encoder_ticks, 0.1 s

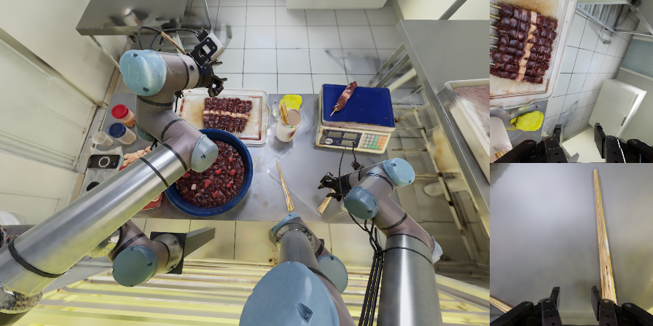R joints 41 -107 142 -114 -84 -183, 281 -382 69, -4 23 -97, -73 -67 -13, 44. L joints 54 -89 107 -158 -82 50, 622 56 368, 69 -34 -64, 73 26 64, 44. Camera 166 -49 812, 30 3 -95, 4 -100 -2
2509,834,3664,752,1097,-34,44,2658,1040,3269,248,1117,2620,44

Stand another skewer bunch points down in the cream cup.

2488,799,3718,709,996,-141,44,2658,1040,3269,248,1117,2620,44
